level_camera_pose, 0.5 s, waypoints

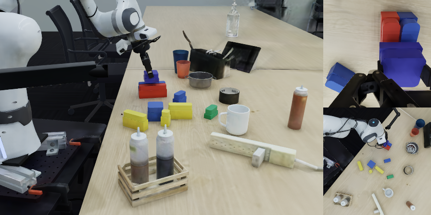R -50 446 1379, 28 96 6, -15 -2 99, 57. Camera 554, 0 40 91, 100 0 0
R488611595528596506485498599057

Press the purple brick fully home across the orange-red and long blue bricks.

R489612596528596504485500599017
